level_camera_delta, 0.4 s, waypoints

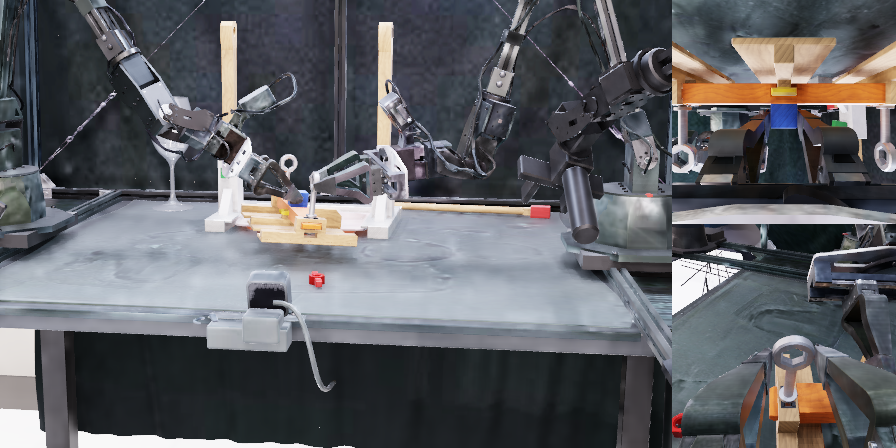R -21 202 1351, -98 8 -20, -21 -10 97, 26. L -61 237 1443, 84 51 20, -23 -1 97, 24. Camera 321, 0 19 98, 100 -1 0

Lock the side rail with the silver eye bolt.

R499508500500499498474 L500500500500500500476
